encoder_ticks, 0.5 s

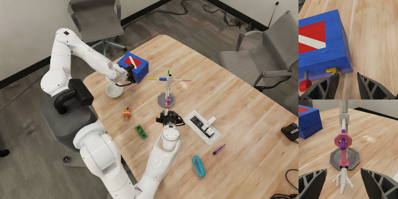R joints -95 -44 85 -118 30 35 31, 428 -130 177, 57 66 -49, 76 -65 -1, 50. L joints -11 -29 36 -126 -124 2 69, 432 247 151, 61 22 -76, 13 -98 -17, 25. Camera 44 -447 1146, 31 41 -86, 79 -61 0
972,1549,3012,709,2395,2451,2405,50,1920,1718,2455,616,637,2067,2836,25

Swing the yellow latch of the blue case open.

972,1549,3012,709,2395,2451,2405,50,1945,1699,2464,625,642,2026,2869,24
